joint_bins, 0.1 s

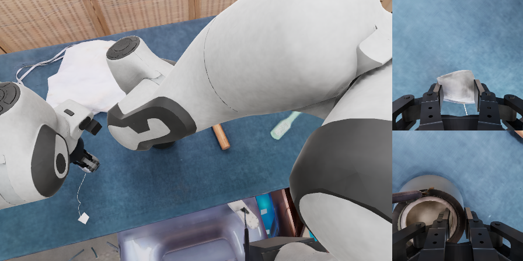R joints 22 22 12 -124 -9 134 43, 424 31 59, -16 -14 -98, -73 -65 21, 16. L joints 10 -11 -11 -163 -5 152 0, 364 247 109, 0 0 -100, -67 -75 0, 34. Camera 140 5 747, 37 -8 -92, -19 -98 1

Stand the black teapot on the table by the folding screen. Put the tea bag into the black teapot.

128 128 128 128 128 128 128 1 128 128 128 128 128 128 128 0
